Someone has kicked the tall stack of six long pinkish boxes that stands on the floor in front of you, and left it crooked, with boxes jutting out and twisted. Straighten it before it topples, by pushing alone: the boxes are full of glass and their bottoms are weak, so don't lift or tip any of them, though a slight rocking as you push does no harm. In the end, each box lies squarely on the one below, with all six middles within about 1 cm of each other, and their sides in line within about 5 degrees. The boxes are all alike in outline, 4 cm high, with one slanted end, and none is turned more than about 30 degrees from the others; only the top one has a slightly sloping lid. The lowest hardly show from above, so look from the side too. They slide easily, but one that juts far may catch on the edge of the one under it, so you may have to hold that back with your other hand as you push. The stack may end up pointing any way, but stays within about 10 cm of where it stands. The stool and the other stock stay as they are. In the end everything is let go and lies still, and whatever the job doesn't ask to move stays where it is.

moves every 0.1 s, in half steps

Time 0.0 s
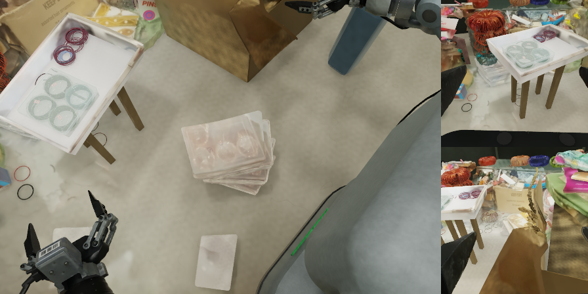C570 R538637395412526539542503591102e665647302 L434635275449526582585500553101e540647162

R509512486489498499500 L508518500501502489500
R518524473479498500500 L516536499501502477500
R529536463472498502500e538456473 L520554498501502472500e494468470
R532544455469498501500e551440473 L525564501501504469500e493458460
R525538471480498496500 L519552497497504479500
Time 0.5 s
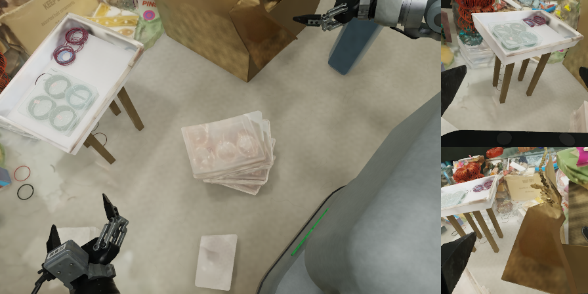C570 R543644387411532531539521590102e671640298 L439645275457534584584482551101e539643158

R525538474482498498500 L519550497498502480500
R527546464473498500500e535446485 L524558500501502475500e493464471
R528546469475498499500e541436492 L524558500501502475500e486454464
R527554470478498496500 L524564497498502477500
R525558469475498499500 L527568500500504473500
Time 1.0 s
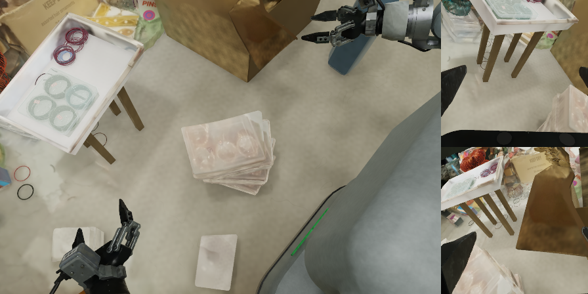C570 R549654379410538522537538585102e678629295 L444658275467541585580465549101e537636153

R523558468473498500500e529444506 L526564498500504473500e477464475
R521562473473498500500e536436524 L523562498501502475500e467454467
R523576471473496497500 L529572496498504474500
R522574474472496499500 L529574496500504473500
R518570478473498500500e517464539 L527568497500502473500e463470483
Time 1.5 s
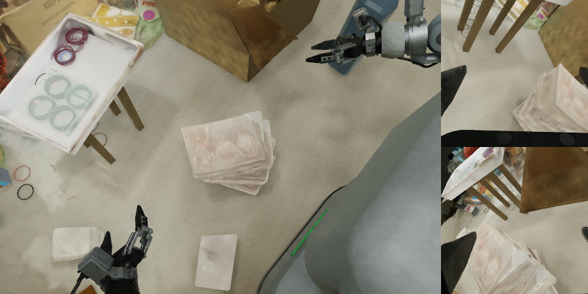C570 R553669372409540511534557575102e682621298 L451673275479546586571447546101e531630149

R516574480473498500500e519460553 L527568500500502473500e451462479
R519582477472496496500 L530572497497504473500
R516578480472498499500 L529572496500504473500
R514574482473498500500 L526566498501504475500e446478495
R514574482473498500500e500486562 L524566500500502473500e437468493
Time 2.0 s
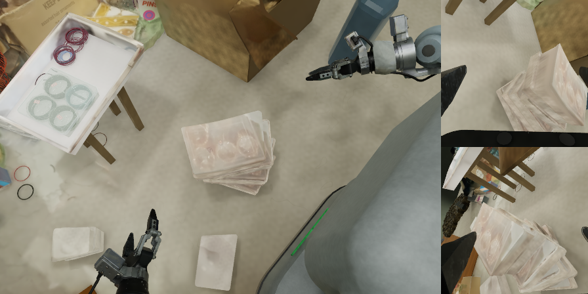C570 R556686367409541499532573560102e683618309 L457689275493548587558431543101e520625147

R512574486473498500500e497484573 L527570497497504473500
R516582482473496497500 L529570496500504473500
R513574485476498498500 L521560497500502476500e446488509
R512562489477498499500 L519554497500502479500e439480507
R508552490479498500500e485504555 L517548498499504482500
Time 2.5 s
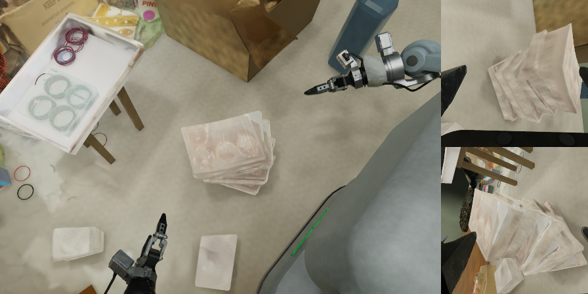C570 R558703363409539488531585543102e681619321 L463703275506548587543420541101e508622148

R507546496483498499500e486498556 L516542496499502482500
R507540493487498498500 L510532499499500484500e461492511
R506526495492500500500 L506518500500500492500e457480507
R503518497492500500500e492498529 L506518497499502493500
R503518497490498501500e490494536 L507516499500502492500
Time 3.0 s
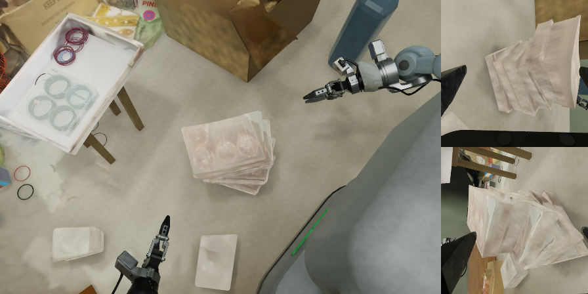C570 R559710361409538483530589535102e678619330 L466709275512547587535416541101e501621150

R504520496492498500500 L506516500500502492500e473494509
R503520497492500500500 L506514500499500493500e470488509
R501516499492500500500 L504514499499502493500
R501514499493500501500e490496528 L506514500500502494500
R501512499494500500500e490492531 L501512499500500494500
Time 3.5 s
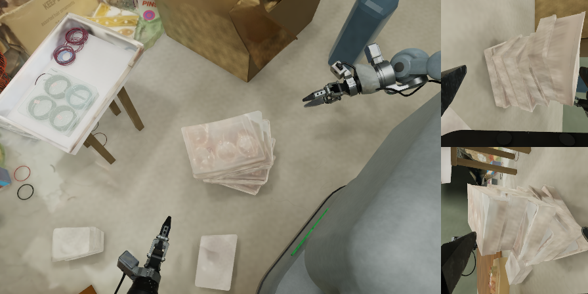C570 R560713361409536480530591529102e676620335 L467712275515546587530414540101e497621152

R503512497 L503508500e481492506
R501506499 Le480488505
hold
hold
hold
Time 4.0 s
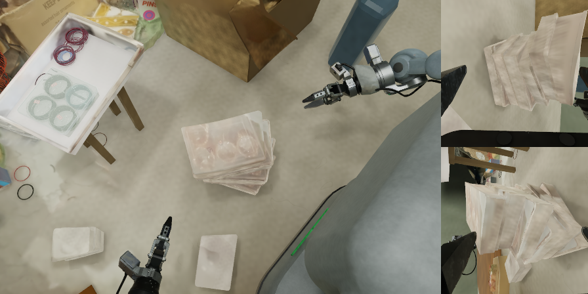C570 R560714360409537479530591529102e676620336 L467713275516546587529413541101e494621153

hold
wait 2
R495508491500498500460 L502504523500504500460
R488516484503496500460 L504510543499508501460
R481522474507494499460 L507514564496514501460
R479524471510492499460 L505516571496520501460e458542552
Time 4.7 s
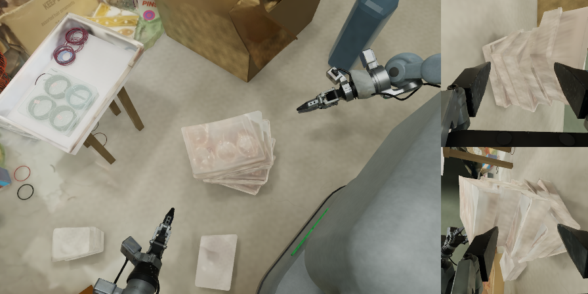C570 R558718357410538477530590533056e674622336 L469716284522548585532414540055e492627158

R480516475507494499460e492508510 L502508558499516501460e451522545
R480516478507494499460e491508511 L502512555494518503460
R479520471510490499466 L509520560493524501467
R479520471510490499479 L504510570496522501480
R476522471510490499493 L500512568494522503495e432508573
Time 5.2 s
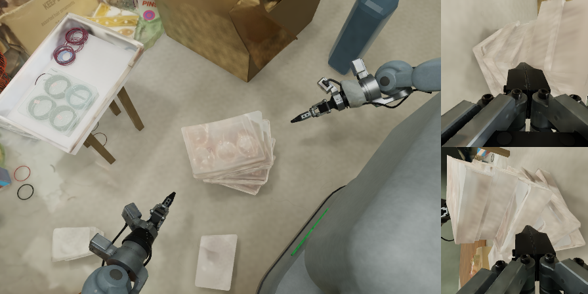C570 R553724351413542474529586542000e672626337 L470719299537552577540416537000e482636173

R474524472511490498500 L507516570494524503500e408486586
R474520472510490499500 L506516565494524503500
R473520473508490500500 L507520561491522502500
R472524472508492500500 L513520567493522501500
R477522478507494499500 L509514554494518503500
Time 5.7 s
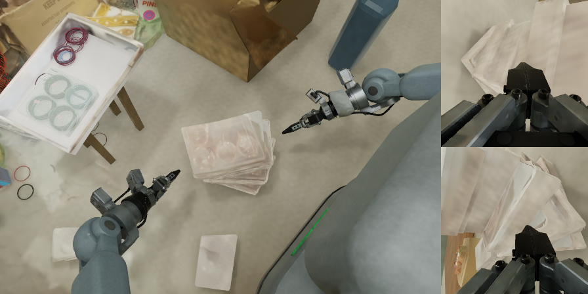C570 R547730344416546471527582551000e669632336 L473722315550556566548418533000e465633194

R477522478504496499500 L510514550494512503500
R473526479504496499500 L516518550496510501500
R472516485 L528510539499508501500
R475504496 L527504518
R483500502 L529502506e485482508
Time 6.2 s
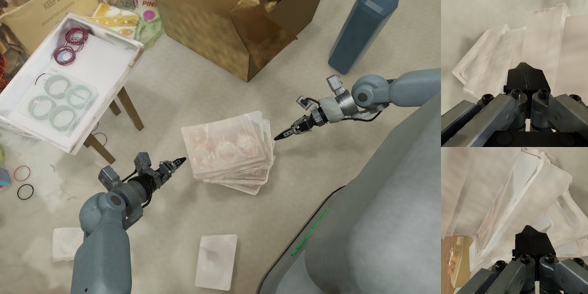C570 R542734341417547470526580553000e666637335 L477725324552558563550420532000e460632205

R490500498 L536500507e483476511
L532496503
L531492504
L527490505
L524490505e487480509
